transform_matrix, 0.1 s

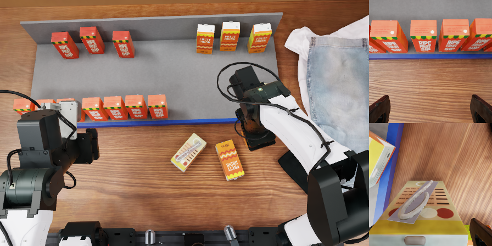R 275 -172 79, 2 -12 -99, -96 -27 2, 62. L 239 251 212, 58 0 -81, 1 -100 1, 69. Camera 38 2 901, 31 1 -95, -1 -100 -2
right matrix: 0.274 -0.961 0.019 0.275 -0.954 -0.275 -0.123 -0.172 0.123 0.016 -0.992 0.079; gripper: 0.062
left matrix: 0.813 0.010 0.582 0.239 0.013 -1.000 -0.001 0.251 0.582 0.009 -0.813 0.212; gripper: 0.069

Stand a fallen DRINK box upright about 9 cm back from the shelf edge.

right matrix: 0.274 -0.961 0.026 0.275 -0.953 -0.275 -0.125 -0.172 0.128 0.010 -0.992 0.080; gripper: 0.051
left matrix: 0.812 0.010 0.583 0.239 0.013 -1.000 -0.001 0.251 0.583 0.009 -0.812 0.212
